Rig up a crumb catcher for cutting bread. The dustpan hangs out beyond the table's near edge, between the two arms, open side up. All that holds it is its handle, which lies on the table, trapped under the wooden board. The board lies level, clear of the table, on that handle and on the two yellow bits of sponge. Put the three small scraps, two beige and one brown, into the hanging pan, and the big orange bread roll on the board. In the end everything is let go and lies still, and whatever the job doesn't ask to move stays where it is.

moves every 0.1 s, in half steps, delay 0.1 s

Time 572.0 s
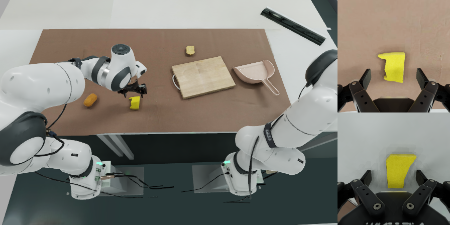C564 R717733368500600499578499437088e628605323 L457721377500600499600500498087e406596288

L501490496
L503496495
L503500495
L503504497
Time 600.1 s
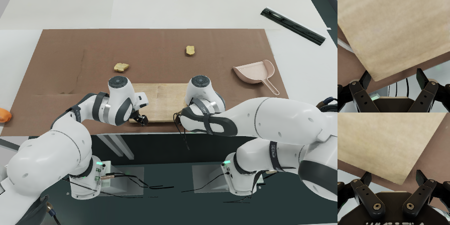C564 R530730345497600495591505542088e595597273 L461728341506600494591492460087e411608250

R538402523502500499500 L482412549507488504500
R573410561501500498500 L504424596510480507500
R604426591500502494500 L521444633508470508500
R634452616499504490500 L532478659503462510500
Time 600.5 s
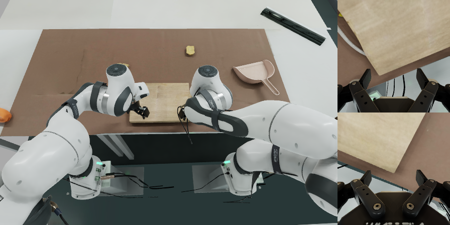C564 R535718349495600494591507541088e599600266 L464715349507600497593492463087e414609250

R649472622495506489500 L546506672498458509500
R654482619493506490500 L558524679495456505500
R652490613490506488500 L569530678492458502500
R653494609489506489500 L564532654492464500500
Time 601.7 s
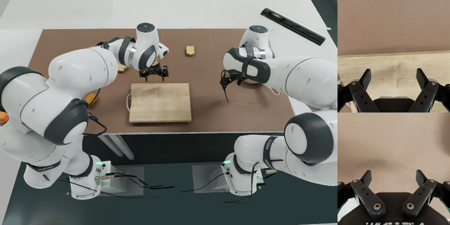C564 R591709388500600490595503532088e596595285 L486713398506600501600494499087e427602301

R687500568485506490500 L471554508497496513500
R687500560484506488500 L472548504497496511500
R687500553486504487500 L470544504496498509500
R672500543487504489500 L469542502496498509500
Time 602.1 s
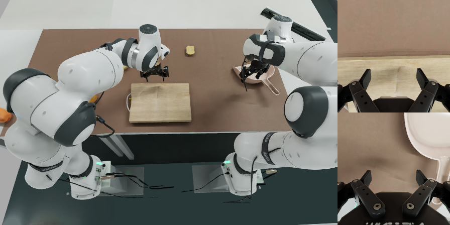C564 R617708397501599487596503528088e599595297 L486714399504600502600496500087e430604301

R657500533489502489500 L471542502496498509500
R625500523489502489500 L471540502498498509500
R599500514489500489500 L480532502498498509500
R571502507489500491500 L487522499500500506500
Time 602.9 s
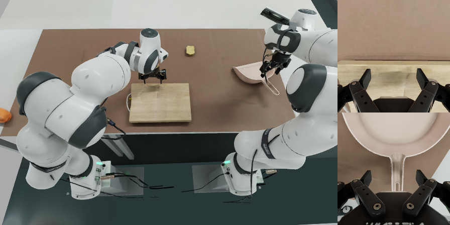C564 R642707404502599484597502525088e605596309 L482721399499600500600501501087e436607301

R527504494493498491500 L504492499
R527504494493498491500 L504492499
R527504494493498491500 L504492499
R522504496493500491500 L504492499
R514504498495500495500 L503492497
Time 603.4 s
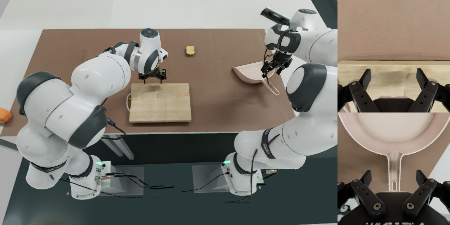C564 R645707403504598482596501526088e605596310 L482721399499600500600501501087e436607301

R504502501 L501494498
L501496498
hold
R496498501
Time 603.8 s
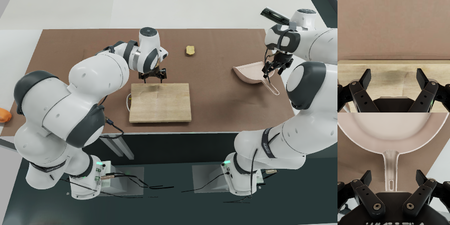C564 R646708403506598480596500527088e606597311 L482719399501600500600499501087e435606301

R496498499 L497504497
L497504497
L497504497
L497504497
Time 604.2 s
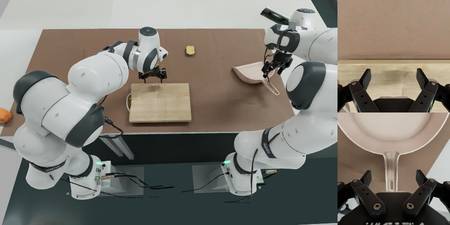C564 R646708403506598480596500527088e606597312 L483719399501600500600499501087e435606301

L498504499
hold
hold
hold
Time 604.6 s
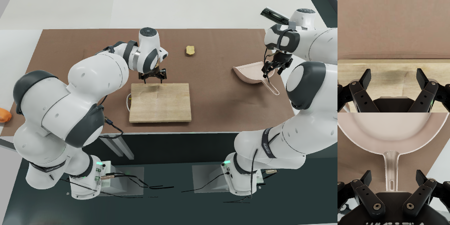C564 R646708403506598480597500526088e606597312 L482720399501600499600499501087e435606301

hold
R494518493500500500483 L489514499
R489536491500500500482 L481528497502500501500
R490558486500500500483 L483538499
R497574488 L489540499
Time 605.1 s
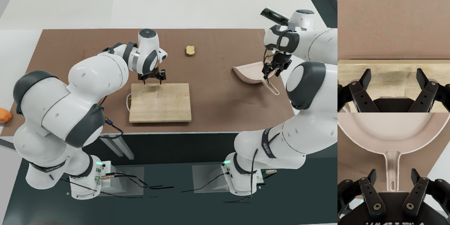C564 R645709402505598479597500526071e606597312 L481722398501600500600499501087e435606301

R500572494 L500534500
R503564497 L507532504
R504546501 L507530509
R505534503 L503532512
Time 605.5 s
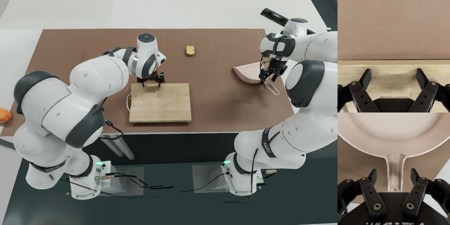C564 R644718400505597478597500526071e606597314 L480725397501600500600499500087e435606301

R505522505 L501532512
R504516505 L501534512
R504514505 L501530510
R504514505 L501526510
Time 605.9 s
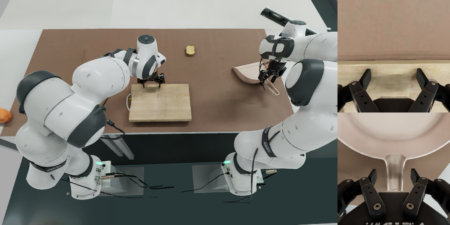C564 R645719400505597478597501526071e607597315 L480727397501600500600499500087e436607301

R504514505 L501524510
R504514505 L500522508
R503512503 L500522508
R502508501 L500522508
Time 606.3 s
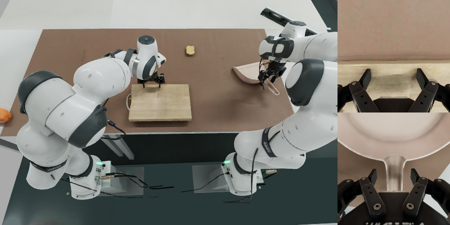C564 R645720400506598480596500526071e607597315 L480728397501600500600499500087e436607301

R502504501 L500520508
L500514506
L502510506
L501510504
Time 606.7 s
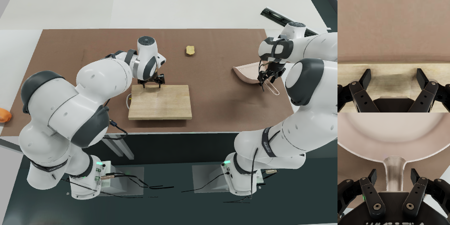C564 R645721400506598480596500526071e607597315 L480729398502600500600498501087e437608302

L501510504
R502498499500502500460 L499512504
R502498499500500500460 L499514502
R500498500500500500460 L499516502
R500498500500500500460 L498516501
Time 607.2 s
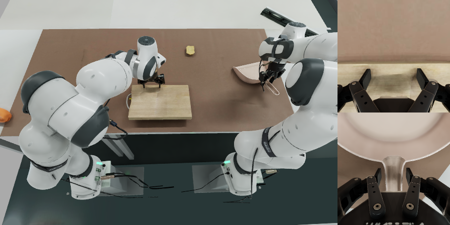C564 R645721400506598480597500526047e607597315 L480729398502600500600498501087e437608302

R498498501500500500460 L498518501
R498498501500500500460 L496520499
R496472501500498500460 L496522499
R494446500502494499490 L496524499
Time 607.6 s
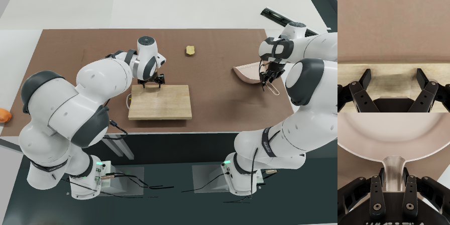C564 R645721400506598480597500526041e607597314 L480729398502600500600498501087e437608302

R467416493502480499490 L495524497
R440390479502466501490 L495526497
R392392462503448503490 L495528495
R358406446503434503490 L493530496
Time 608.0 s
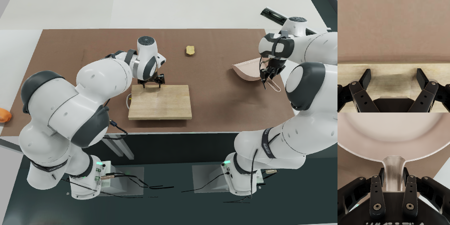C564 R641713401508598482594498534041e605596309 L480729398502600500600498501087e437608302

R337436431503424503490 L492530494
R332458420504416505490 L492532494
R339476416502412506490 L492532494
R348484416502410508490 L492532494
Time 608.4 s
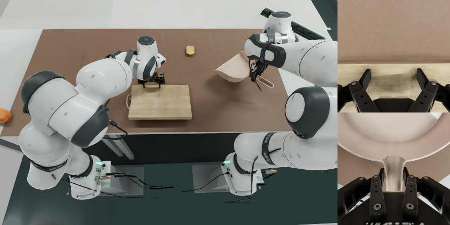C564 R618703396513598487576498565041e599595293 L480729398502600500600498501087e437608302

R353490419503408510490 L492532494
R355492420503406512490 L492532494
R354494423504406513490 L492532494
R353496421502406516490 L492532494
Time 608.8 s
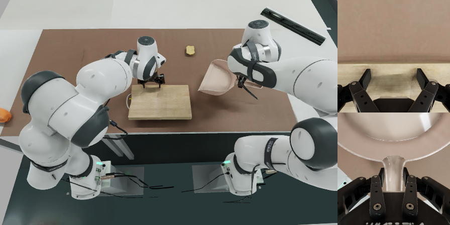C564 R597702386518598494538499592041e599596279 L480729398502600500600498501087e437608302

R353496419501404518490 L492532494
R355496418499404519490 L492532494
R358496415499404519490 L492532494
R359496413497404518490 L492532494
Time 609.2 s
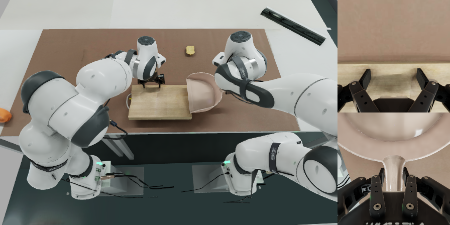C564 R577702377516599501491500600041e604599269 L480729398502600500600498501087e437608302

R360496408497404518490 L492532494
R360496406494404516490 L492532494
R360496402494404516490 L492532494
R362496400492406515490 L492532494
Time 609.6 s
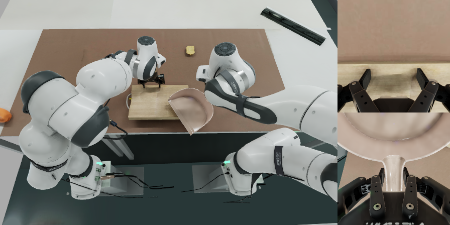C564 R557703366511599505446501584041e611600266 L480729398502600500600498501087e437608302

R360496394489408513490 L492532494
R362496391489410513490 L492532494
R358496386489412511490 L492532494
R356498385486414510490 L492532494
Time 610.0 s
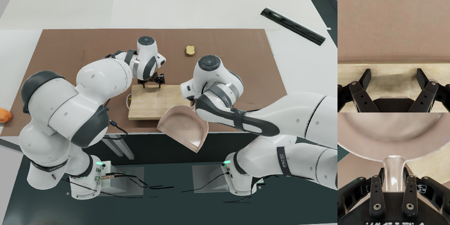C564 R538702352505600507414501551041e617600269 L480729398502600500600498501087e437608302

R350502380485420506490 L492532494
R346506379483426505490 L492532494
R344518373484442502490 L492532494
R343526371484454502490 L492532494
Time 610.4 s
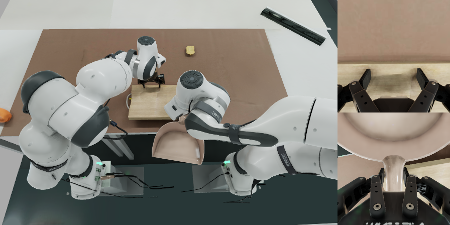C564 R518702336501600507401500515041e616599275 L480729398502600500600498501087e437608302

R352546371484472502490 L492532494
R361562373486486502490 L492532494
R392586397485496500490 L492532494
R420602421487500499490 L492532494
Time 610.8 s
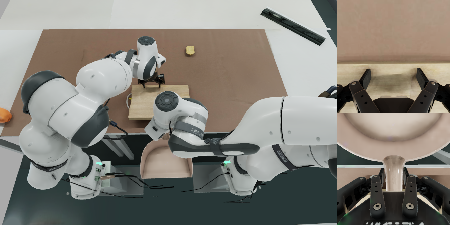C564 R499709320499600506400500499041e604595283 L480729398502600500600498501087e437608302

R454600455487500499490 L492532494
R476592480491500498490 L492532494
R488570493 L492532494
R493554498 L492532494
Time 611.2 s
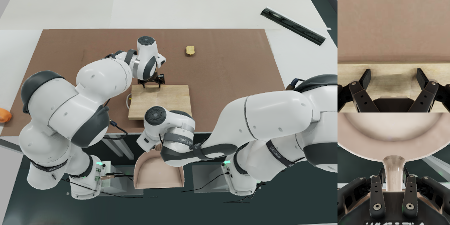C564 R492724312500600501400500498041e591595291 L480729398502600500600498501087e437608302

R498534499 L492532494
R500522500 L492532494
R500510500 L492532494
R501504502 L492532494
